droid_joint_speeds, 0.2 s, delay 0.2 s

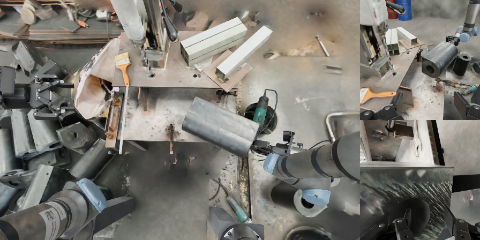R joints -113 -138 -133 -15 154 -18, 388 -361 48, 25 87 -42, -12 -40 -91, 56. L joints -42 -83 -121 -107 41 -222, 429 282 366, 27 -82 -50, -95 -31 -1, 82. Camera 213 -112 893, 30 8 -95, 10 -99 -5

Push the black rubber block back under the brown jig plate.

[0.04, 0.00, -0.02, 0.10, 0.01, 0.10, 0.35, 0.00, 0.00, 0.00, 0.00, 0.00, 0.00, 0.06]
